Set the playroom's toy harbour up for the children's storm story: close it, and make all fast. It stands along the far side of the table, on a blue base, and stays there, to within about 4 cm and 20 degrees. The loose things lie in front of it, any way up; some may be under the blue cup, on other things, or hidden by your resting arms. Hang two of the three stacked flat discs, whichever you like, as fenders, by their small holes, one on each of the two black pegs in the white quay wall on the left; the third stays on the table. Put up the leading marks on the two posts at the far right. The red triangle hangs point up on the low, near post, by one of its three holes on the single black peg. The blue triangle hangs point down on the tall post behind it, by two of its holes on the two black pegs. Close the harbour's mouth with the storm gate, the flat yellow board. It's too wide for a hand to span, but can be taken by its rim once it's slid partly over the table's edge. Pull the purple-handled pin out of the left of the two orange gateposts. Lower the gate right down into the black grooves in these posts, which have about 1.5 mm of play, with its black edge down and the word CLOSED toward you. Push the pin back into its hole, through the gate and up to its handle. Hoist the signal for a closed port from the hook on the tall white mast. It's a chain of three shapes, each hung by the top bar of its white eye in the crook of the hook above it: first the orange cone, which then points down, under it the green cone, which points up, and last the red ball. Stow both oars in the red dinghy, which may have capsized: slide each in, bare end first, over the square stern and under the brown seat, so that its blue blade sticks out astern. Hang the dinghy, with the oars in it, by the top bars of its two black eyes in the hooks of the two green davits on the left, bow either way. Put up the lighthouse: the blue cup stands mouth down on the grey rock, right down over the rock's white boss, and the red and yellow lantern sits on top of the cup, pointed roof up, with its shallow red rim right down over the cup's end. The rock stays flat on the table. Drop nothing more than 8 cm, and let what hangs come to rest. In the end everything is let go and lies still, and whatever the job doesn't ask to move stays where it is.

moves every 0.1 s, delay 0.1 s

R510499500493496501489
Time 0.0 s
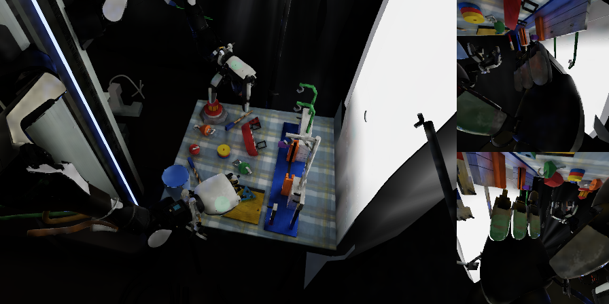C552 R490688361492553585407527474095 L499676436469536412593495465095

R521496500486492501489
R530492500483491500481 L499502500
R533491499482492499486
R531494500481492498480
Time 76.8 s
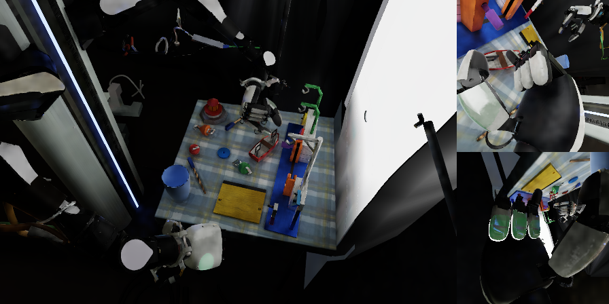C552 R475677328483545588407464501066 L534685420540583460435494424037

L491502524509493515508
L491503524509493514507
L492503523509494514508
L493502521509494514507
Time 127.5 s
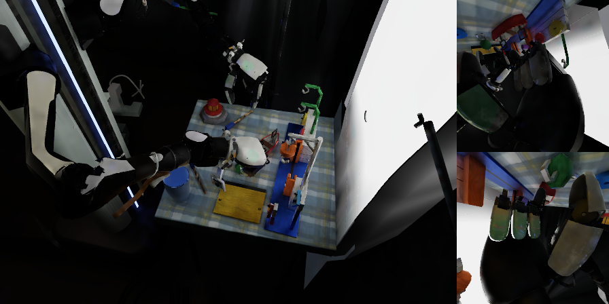C552 R506692388490574567401497488046 L511678436478558421595495470056

R489483461507503505500 L494506465498495500500
R487487459506503505500 L495505467499496500500
R485489459505503505500 L495505465501495500496
R484491459505503505500 L495504461502494500500
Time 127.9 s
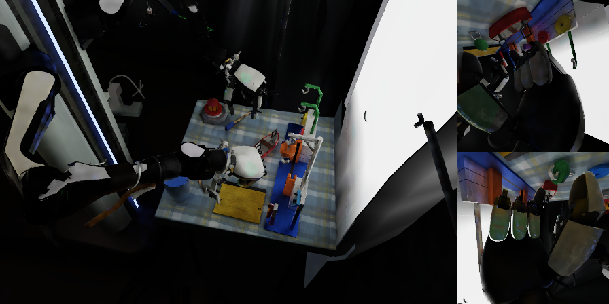C552 R501686376486567573401491490046 L511680426486561422597494477056

R483493458505503505500 L494504458502494501500
R483494458504503505500 L493505455503493502500
R483494458504504505500 L493506453504492502500
R482493459504504504500 L492506450505492501500
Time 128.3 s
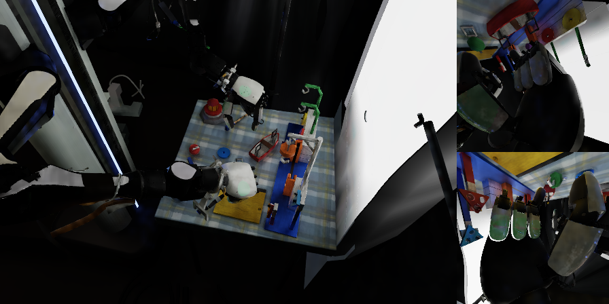C552 R494684363482560578402483491046 L510682413494566425599495488056

R489495472503504502500 L493504465503496501500
R489494472504504503500 L493505467504496501500
R485494470505504504500 L498508469507493501500
R481494465504503505500 L499509463508491501500
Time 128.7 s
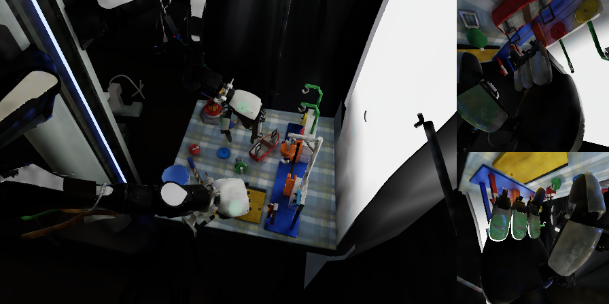C552 R489683354481554582403478492046 L510684402502572431600496498056

R481493459503505505500 L495509463506493502500
R481492459502505505500 L494509469505494502500
R482492463502504505500 L496509478505494501500
R489494474501503503500 L498506486504496500500
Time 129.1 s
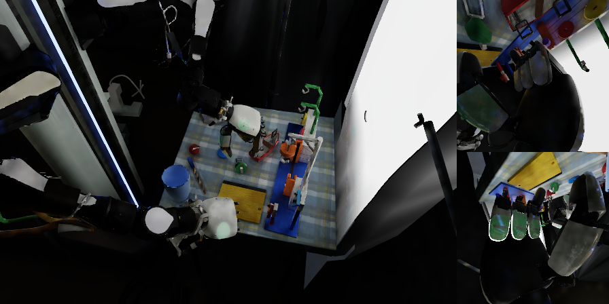C552 R481681341482549585404471496046 L509687392506577437600498507056

R491494478501503502500 L498507491
R491494482501502502500 L499508495
R491495483501502503500 L500508498
R494495483500502502500 L500508500
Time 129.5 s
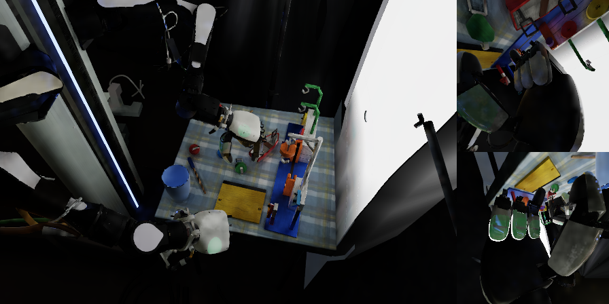C552 R478680335482547586405468498046 L509689390507578438600498509056

R495496486500502501500 L499506499
R496496489501501501500 L499504499
R496496490 L499504499
R497497490500501501500 L500504499501499500500
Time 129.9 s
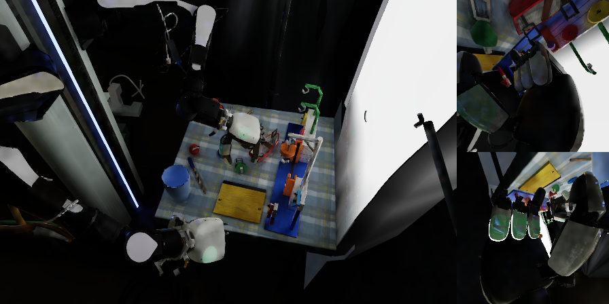C552 R476678331483545588406466499046 L509691390507578438600498509056

R496497491 L500504499
R497497492500501501500 L499504498
R498497494 L499503499
R500498496
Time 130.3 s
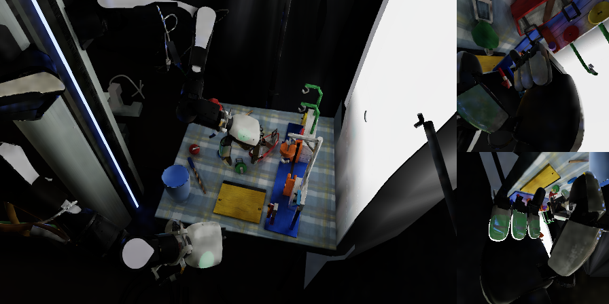C552 R475678328483545588407464500046 L509692390507579439600498510056

R500499497
R501499498
R501498498
R501498498
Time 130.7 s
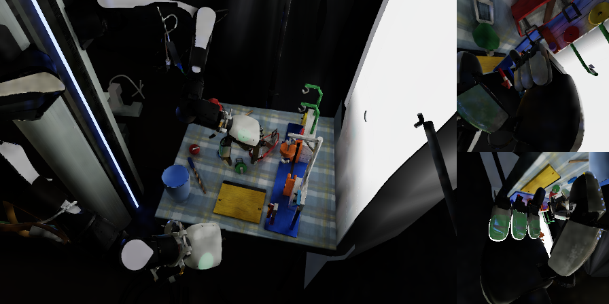C552 R474678328483545588407464500046 L509692389508579439600498510056

R501499499
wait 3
L500507500498500500500
L500512500
L499515502499500501500
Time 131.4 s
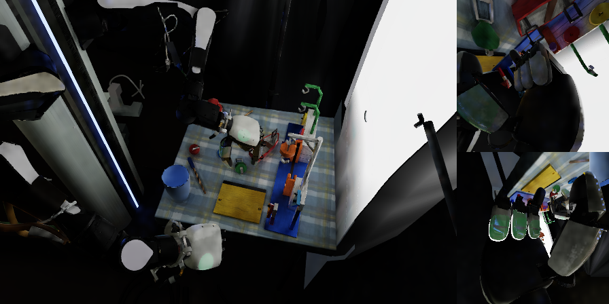C552 R475678328483545588407464500046 L509693389509578437599497510056

L499513502
L499510500499500500500
L500508500
L500508500
